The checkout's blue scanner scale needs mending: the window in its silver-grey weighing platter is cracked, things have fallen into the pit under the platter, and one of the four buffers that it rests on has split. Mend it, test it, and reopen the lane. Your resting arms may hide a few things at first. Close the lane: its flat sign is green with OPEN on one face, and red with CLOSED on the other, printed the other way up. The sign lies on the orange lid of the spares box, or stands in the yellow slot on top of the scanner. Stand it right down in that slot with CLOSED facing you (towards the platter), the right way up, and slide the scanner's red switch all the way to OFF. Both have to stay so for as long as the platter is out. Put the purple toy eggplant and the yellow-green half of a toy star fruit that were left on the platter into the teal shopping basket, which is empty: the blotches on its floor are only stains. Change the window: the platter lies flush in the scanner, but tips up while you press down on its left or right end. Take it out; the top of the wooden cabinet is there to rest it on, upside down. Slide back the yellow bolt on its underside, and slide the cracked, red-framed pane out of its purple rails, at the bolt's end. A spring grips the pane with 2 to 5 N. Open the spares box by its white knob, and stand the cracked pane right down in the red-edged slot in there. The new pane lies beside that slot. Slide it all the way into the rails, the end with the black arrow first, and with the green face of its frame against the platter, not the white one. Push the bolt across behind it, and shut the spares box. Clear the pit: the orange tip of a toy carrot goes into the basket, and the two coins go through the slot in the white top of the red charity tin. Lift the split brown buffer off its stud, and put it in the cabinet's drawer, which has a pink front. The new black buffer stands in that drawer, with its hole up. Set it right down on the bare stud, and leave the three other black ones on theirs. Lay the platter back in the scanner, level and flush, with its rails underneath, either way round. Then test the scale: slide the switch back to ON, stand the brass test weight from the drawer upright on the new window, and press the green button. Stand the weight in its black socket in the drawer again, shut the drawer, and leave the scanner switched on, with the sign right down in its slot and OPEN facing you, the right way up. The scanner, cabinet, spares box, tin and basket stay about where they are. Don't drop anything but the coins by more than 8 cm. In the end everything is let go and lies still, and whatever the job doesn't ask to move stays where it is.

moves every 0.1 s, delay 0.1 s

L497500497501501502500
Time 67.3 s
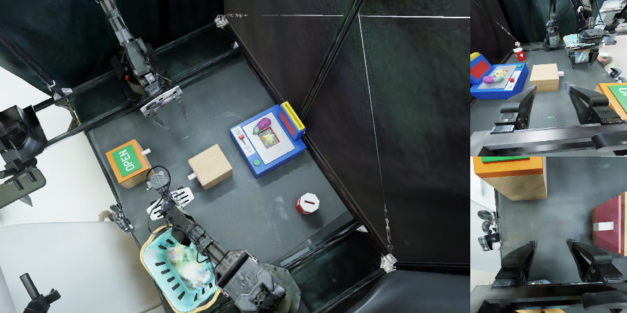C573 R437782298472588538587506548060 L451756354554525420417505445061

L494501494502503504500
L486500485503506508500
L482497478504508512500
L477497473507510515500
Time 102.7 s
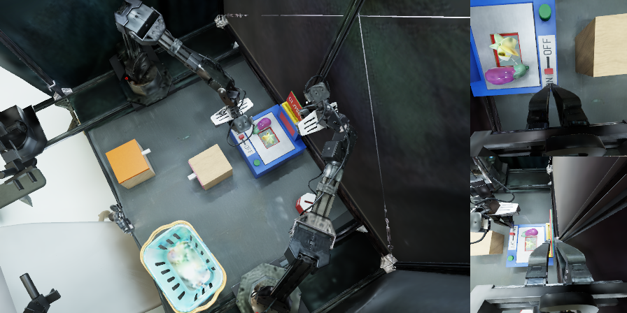C573 R550737362465569564587499549003 L500779361518593469412501452000

R501511496
R502509495
R502507494
R501506495498500500500
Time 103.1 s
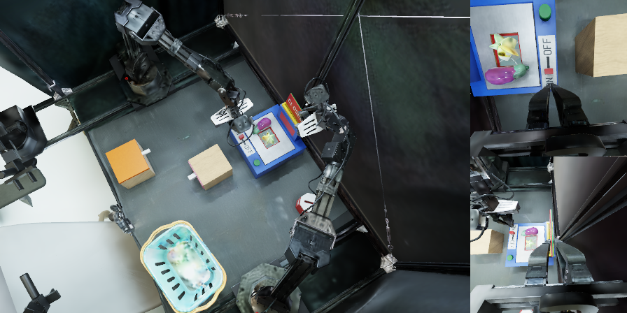C573 R550739361464569563587500549004 L500779361518593469412501452000

R501504498496500499500
R499504500494500497500
R498504503494500496500
R498504503495500496500
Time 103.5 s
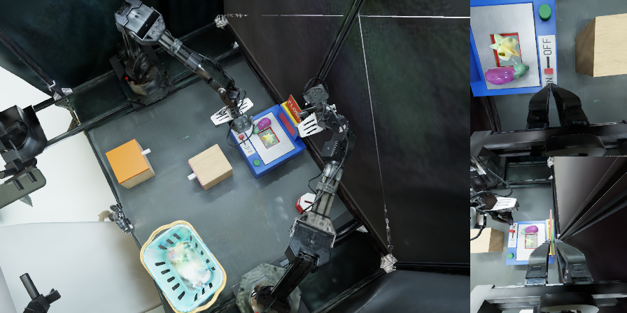C573 R550740361466573559587501549004 L500779361518593469412501452000

R497504502495499497500
R498503502497499498500
R498502501
hold
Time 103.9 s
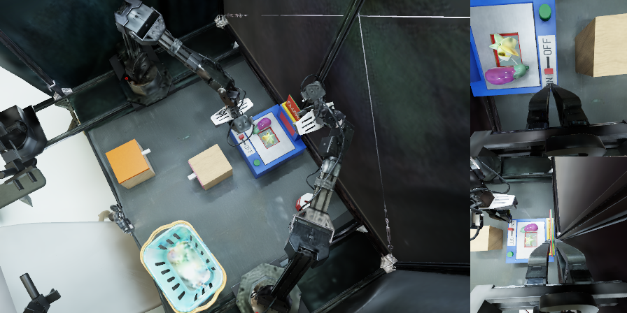C573 R550741362467576557587501549004 L500779361518593469412501452000

hold
hold
hold
hold
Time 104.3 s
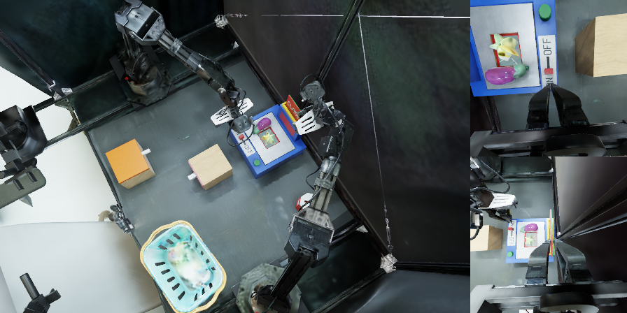C573 R550741362468576556587500549004 L500779361518593469412501452000

hold
R499501500500500501527
R500500500500501500527
R499500500500500500519
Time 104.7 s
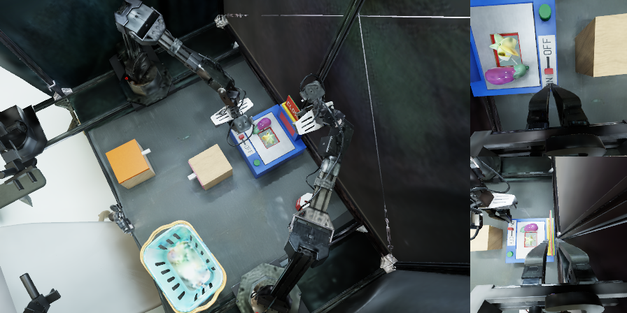C573 R550741362468576556587500549026 L500779361518593469412501452000

hold
hold
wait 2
R501498498 L501501499
R502496496 L502501497
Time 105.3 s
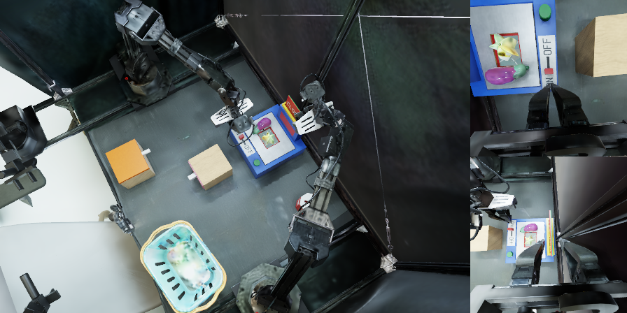C573 R550741362468576556587500549030 L500779361518593469412501452000

R504489492 L505502494
R507482489 L506504491
R512474484 L506504489
R514469482 L504503489501501501500
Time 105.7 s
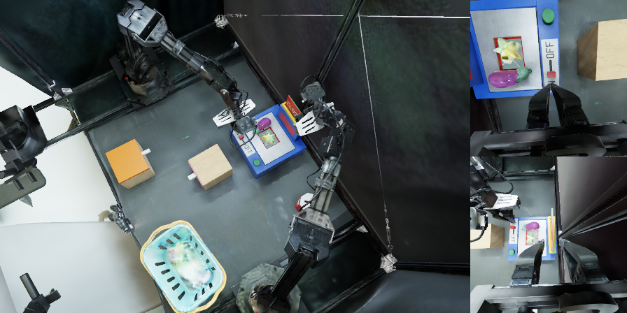C573 R550740359467577554586502550030 L503780360518593469413501451000

R513470483 L501502489
R510474486 L501502489
R508477488 L501501489
R507481491 L501500490
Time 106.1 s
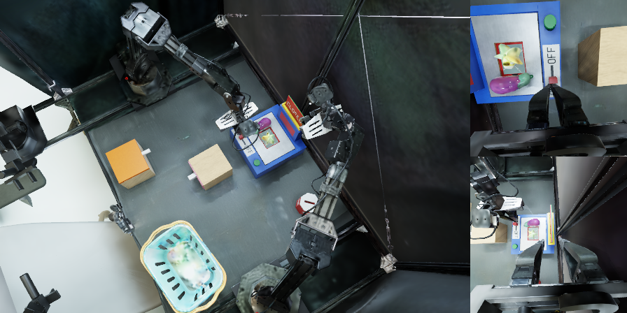C573 R553734355467577554587502550030 L504780358517594469413500451000

R506483495 L501500489
R504486497 L500501487
R503488498 L500500488
R503489498 L500500488
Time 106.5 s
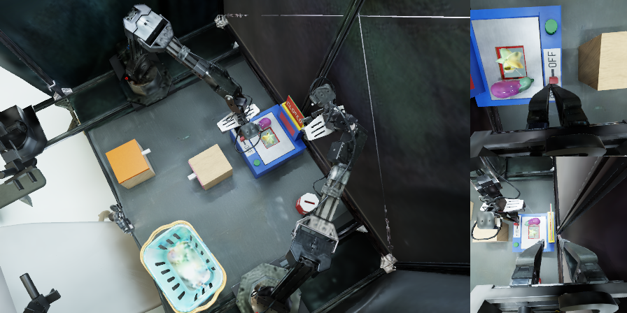C573 R554733354467577554587502550030 L505780356517594470413500451000

R503488498 L501499487
R504489498 L500499488
R502491499 L499500490
R502495499 L499499491
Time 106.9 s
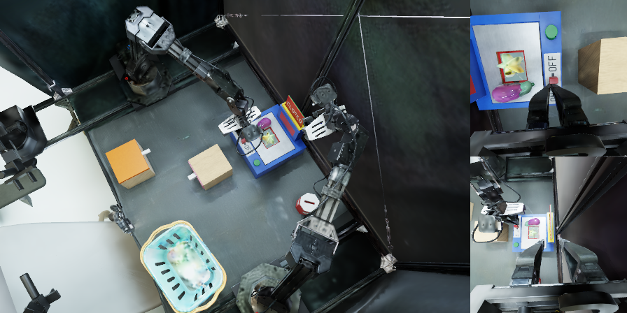C573 R554731353467577556587501549030 L506780354517594470413500451000

R500497500 L498500491
L498499493
L498499493
L497500493
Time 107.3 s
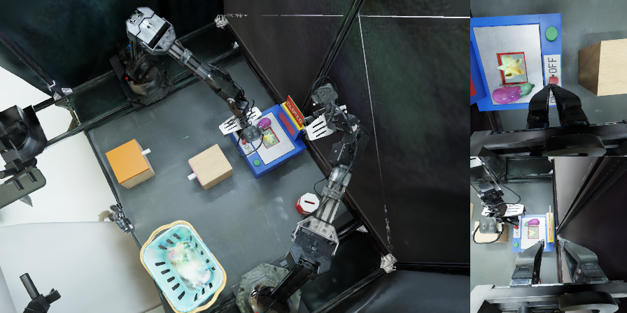C573 R554730353468576556587501549030 L507780353517594470413500451000

L497500494
L497499494
L497499494
L498499496
L499499498
L499499498
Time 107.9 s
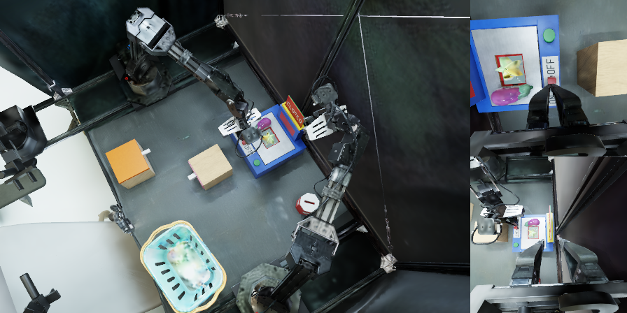C573 R554730353468576556587501549030 L506780353517594470412500452000

L500499498
L500499498
L499499498
L499499498
hold
L499499498
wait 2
L498499500
L496498503
R496498499498501499500 L493491507499501500500
R491495498496502499500 L489483511499502500500
R476498495492504497500 L487475510502506500500
R463502493489505495500 L487474508505510500500
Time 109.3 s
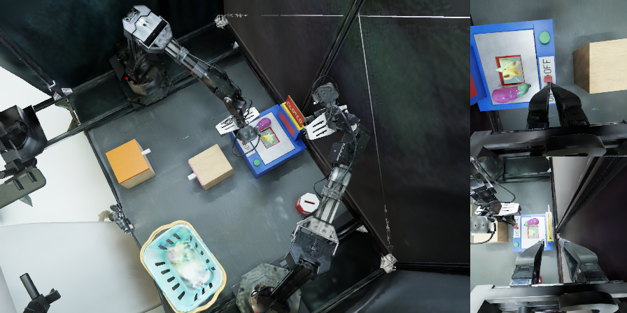C573 R554729352471579554589502545030 L503775352517593468411500455000

R467503494492503495500 L491482507505508500500
R468516494491502495500 L492486502505509499500
R473527493489504495500 L491489499506511498500
R474529494489505495500 L491489498506512498500
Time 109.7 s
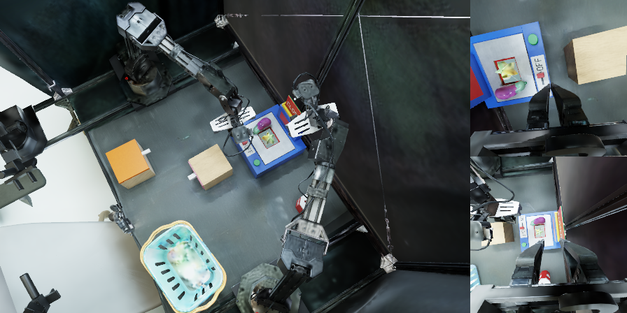C573 R544730351477584549591501541030 L499771351513595471406502465000

R471533496489504495500 L489491496507512498500
R473536496489504494500 L488492496507513498500
R477536496489504495500 L489493497506512498500
R481542498488505495531 L489493497506512498500
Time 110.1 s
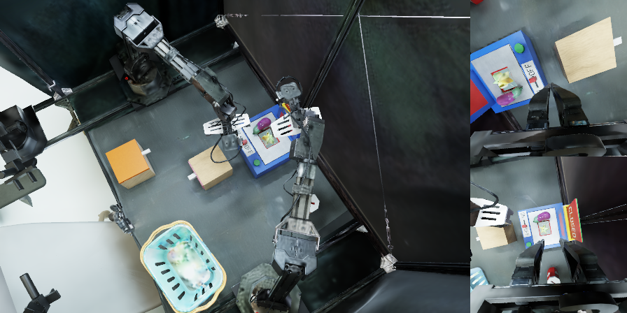C573 R534739350486591540594500534030 L493769346510596476402507484000

R484550499487505495531 L489493496507513498500
R487550499487505495519 L490494496506512498500
R488551500487504494500 L488496495507513498500
R491553501486505494500 L488497494507513498500
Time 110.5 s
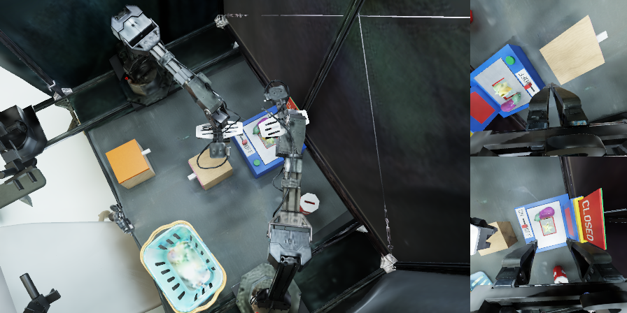C573 R530749351492595531596499528059 L488768343509597480400509499000

R493546502488504495500 L491498496507511498500
R495535502491503496500 L489500495508513499540
R497528502493502496500 L486502493509516499540
R498521501495501497500 L483504491510518499528
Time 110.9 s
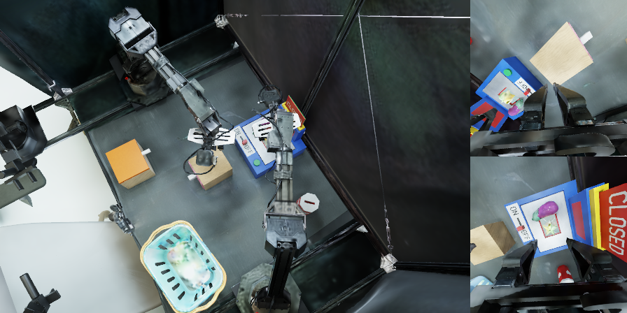C573 R528762352498598520597497522059 L481766338509599485403512519031

R497514501496500498500 L482504488510519498509
R497510500 L482504489511519498500
R498509500 L483505489511518498500
R498509499 L483506489511518498500
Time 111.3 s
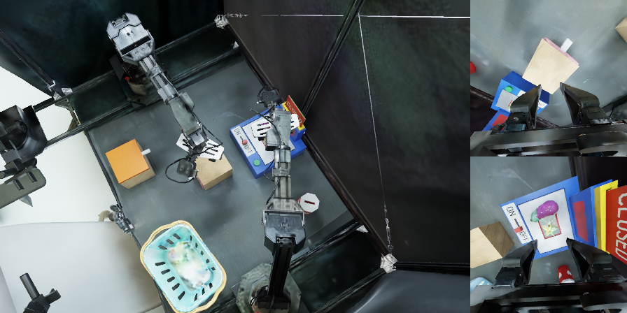C573 R528764352499598518597497522059 L473767331509599493411511544040

R497509499 L485506490511518498500
R498506499 L485507489511518497500
R499504499 L485508489511518497500
R499502500 L486510490510518498500
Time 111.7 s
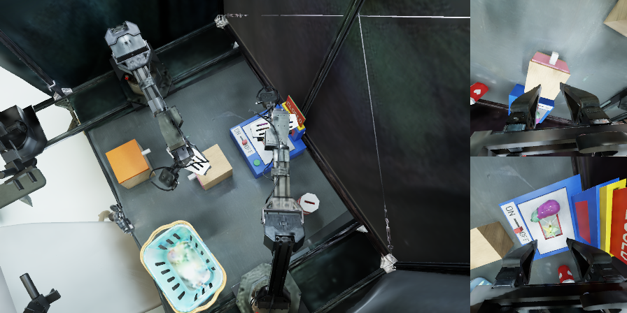C573 R528766352500599517597497522059 L465768324512599501425509565040

L489510492509515498500
L495508497508511498500
L498508499507509498500
L500508501507508499500
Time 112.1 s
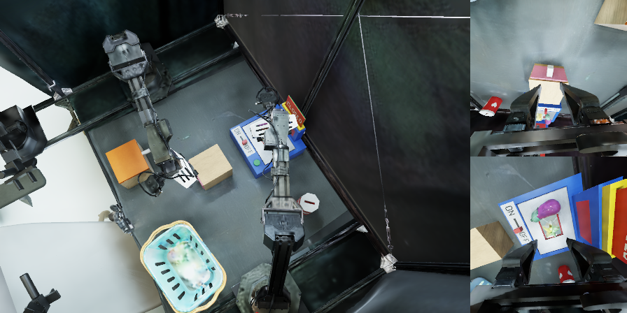C573 R528766352500599516597497522059 L459771320515599505438505578040

L502508502506506499500
L503507503506505499500
L503508504505505499500
L505505505504503499500
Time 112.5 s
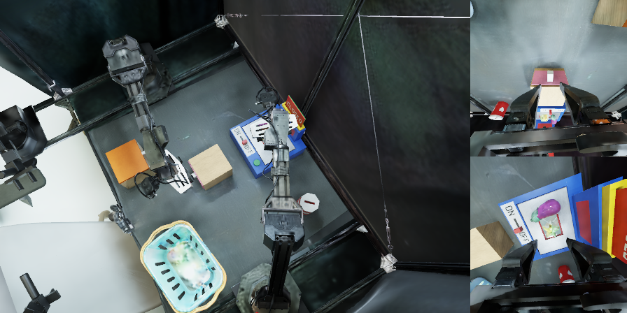C573 R528766352500599516597497522059 L457773318516598508445502584040

L505506506504503499500
L506507506505503499500
L506507506505502499500
L507505506503501499500
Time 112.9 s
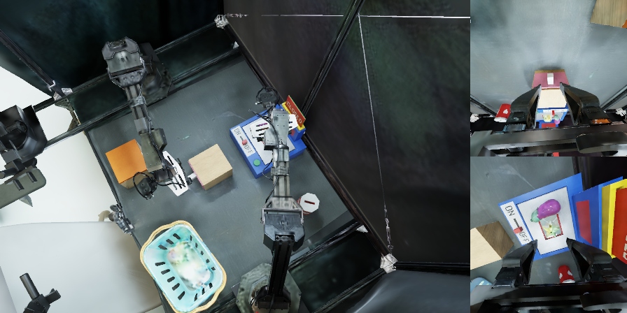C573 R528766352500599516597497522059 L456775317517598509449501586040

L507503507
L508502508
L508502510503499500500
L508502510504499500500
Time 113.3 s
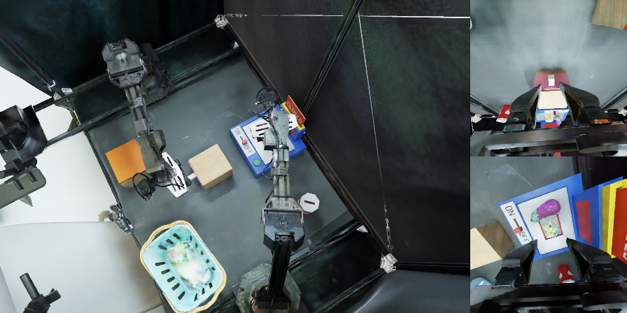C573 R528766352500599516597497522059 L456775316518598508450502587040

L508502510503498500500
L508502509503498500500
L506502506
L505502505
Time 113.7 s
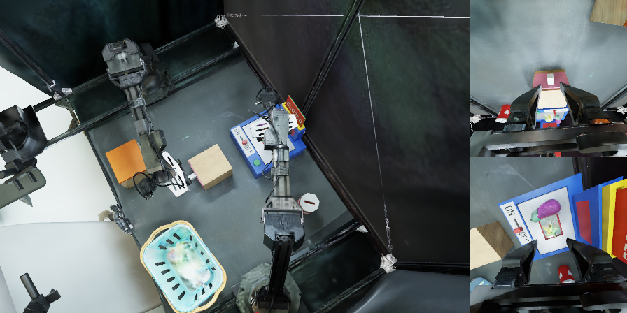C573 R528766352500599516597497522059 L457775318518598511450500586040

L503502503
hold
hold
hold
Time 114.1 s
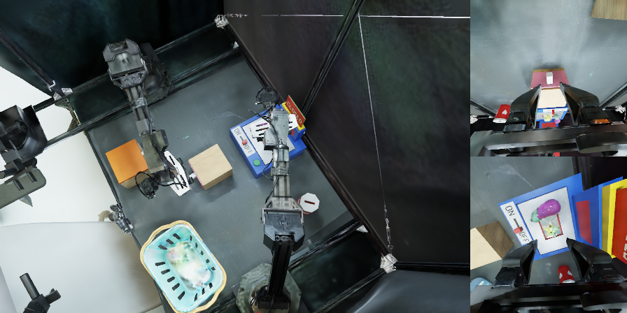C573 R528766352500599516597497522059 L457775319517598512449499586040

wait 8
L501504501
L502507500
L504513502
L504515502
L505514502499500500500
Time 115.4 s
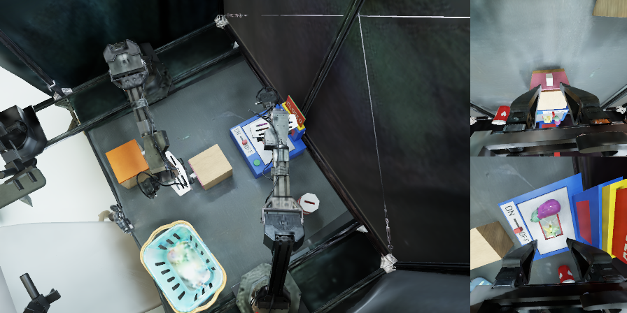C573 R528766352500599516597497522059 L458779319517598512449499586040

L502510501
L502508500
L501508500
L502509501
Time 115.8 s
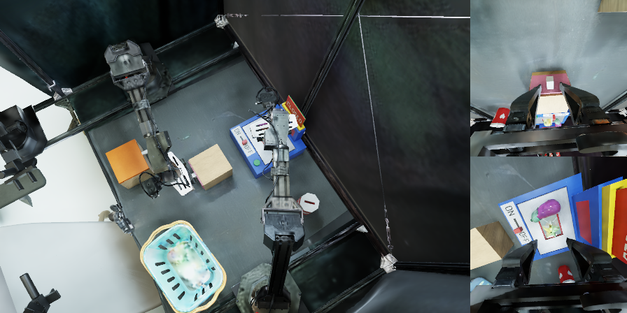C573 R528766352500599516597497522059 L459782319517598511449499586040

L501508501
L501507501
L501508501
L501505500
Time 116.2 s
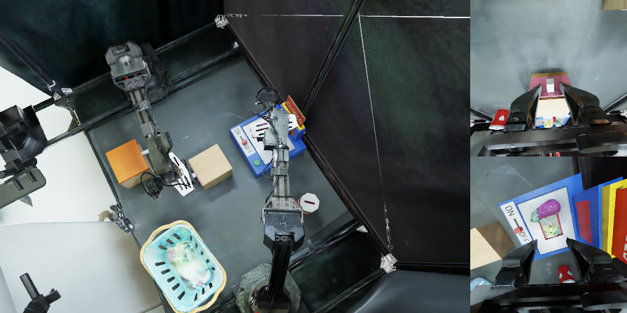C573 R528766352500599516597497522060 L459784320517598511450499586040

L501504501
hold
hold
hold
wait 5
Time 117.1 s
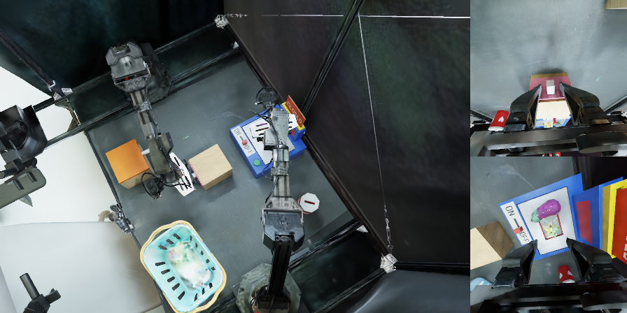C573 R527766352500599516597497523060 L460785320517598511450499586040

L500499500500500500460
L500500500500500500460
L500499499500500500474
L500499500500500500485
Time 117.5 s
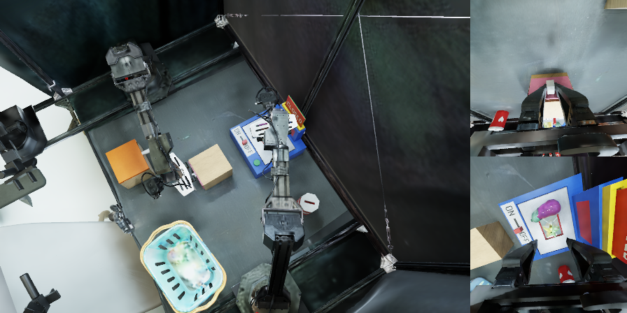C573 R527766352500599516597497523059 L460785320517598511450499586016

L500500499500500500485
L500500499500500500485
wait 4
L499500499
L498500498
L493500495
L488500492
L481500488
L473501483
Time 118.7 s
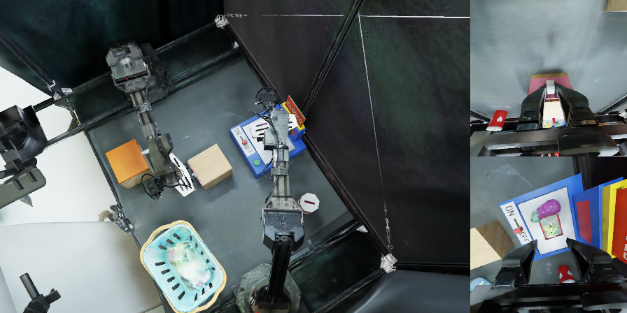C573 R527766352500599516597497523060 L459785319517598512448499585016

L468500480
L466500480
L468501481
L470500482
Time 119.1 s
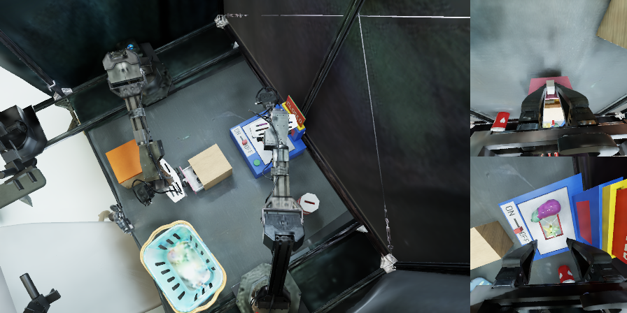C573 R527766352500599516597497523060 L450785314518598512447499585016

L474500485
L478500488
L480500489
L481500490
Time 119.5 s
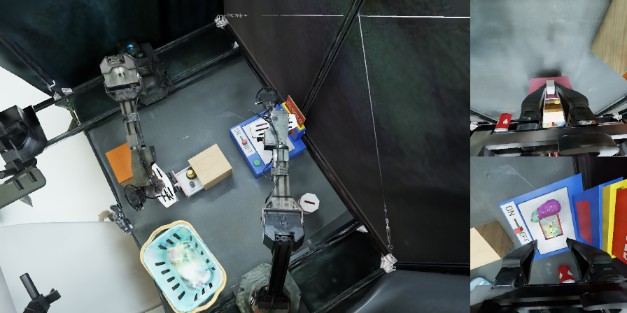C573 R527766352500599516597497523060 L445785310518598512447499585016

L482500491
L484500491
L485500493
L485500493
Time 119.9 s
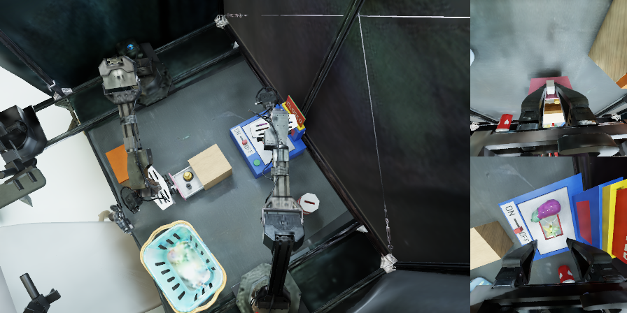C573 R527766352500599516597497523060 L443785309518598512447499585016

L485499493
L485499493
L488499494
L489499495
